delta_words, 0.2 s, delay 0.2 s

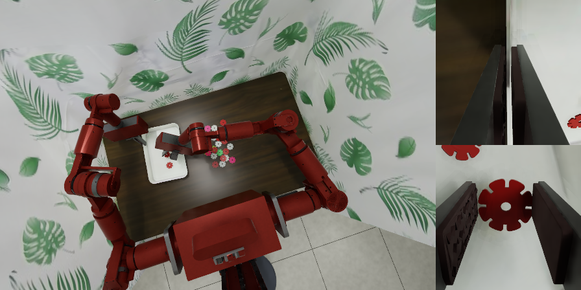R -223 870 79, -52 82 -23, -85 -50 14, 30. L -345 890 135, 23 93 -30, 96 -16 22, 2. Camera 926, 1 99 14, 100 -1 0

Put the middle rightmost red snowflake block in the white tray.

R left 3 down 20 near 1 tipaway 0 close 3 L tipaway 0 close 2
